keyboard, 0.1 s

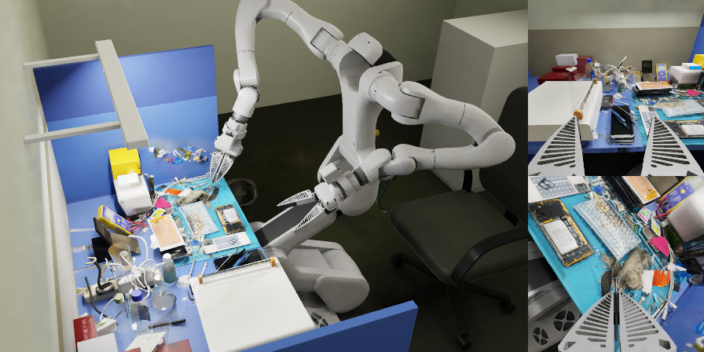R -183 1168 1688, -39 88 -27, -91 -32 25, 5. L 76 1066 1329, -86 39 -32, -34 1 94, 119. Camera 1228, 0 56 83, 100 0 0

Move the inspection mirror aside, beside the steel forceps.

R> d8 f3 s1 q2 l1 x5
